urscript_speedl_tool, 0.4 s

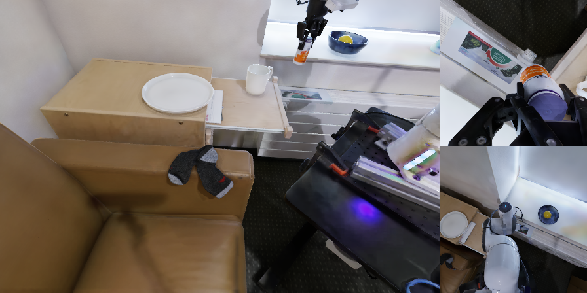R 360 320 882, 0 100 -3, -85 -1 -53, 49. Camera 417, 4 72 69, 100 -5 0

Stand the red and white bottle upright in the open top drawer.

speedl(in_tool([0.047, 0.105, 0.008, 0.01, 0.01, -0.01]), a=5)
rq_move(230)
